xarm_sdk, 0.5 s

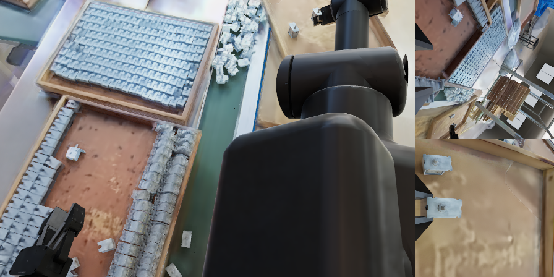R -81 -837 59, 26 -51 -82, -89 -46 0, 21. L 406 -14 257, 6 -96 -28, -83 -20 52, 45. Camera 124 32 830, 9 -41 -91, -98 -22 0
right.set_servo_cartesian([-81.5, -837.3, 58.9, -179.9, -34.7, -62.8])
right.set_gripper_position(165)
left.set_servo_cartesian([406.1, -13.9, 256.6, 118.6, -53.9, -20.2])
left.set_gripper_position(360)

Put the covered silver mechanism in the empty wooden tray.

right.set_servo_cartesian([-78.8, -837.6, 35.4, -179.7, -34.9, -62.7])
right.set_gripper_position(0)
left.set_servo_cartesian([409.5, -3.3, 246.1, 127.7, -49.3, -19.4])
left.set_gripper_position(369)
